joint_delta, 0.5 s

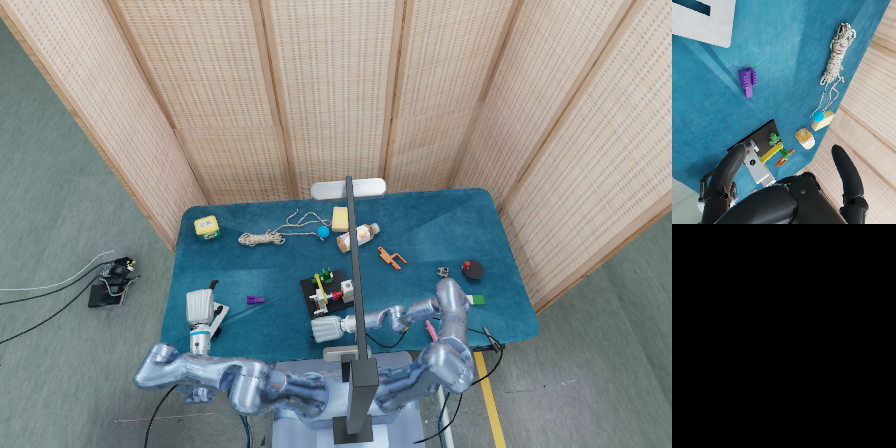R joints 57 -103 13 -80 -131 22 -31, 254 71 26, 2 0 -100, -28 96 0, 19, tips -29 100 108, -50 114 132, -52 87 95, -55 85 65, -70 83 53. L joints -17 -73 15 -94 71 110 9, 332 410 208, 54 -48 -69, 81 8 58, 76, tips 28 87 132, 44 147 141, 38 76 82, 48 74 63, 62 70 51. Camera -181 36 1406, 54 -2 -84, -6 -100 -1

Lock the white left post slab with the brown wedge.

R522498493526500518524481t500500500i500500500 L500500500500500500500504i500499500l500500500
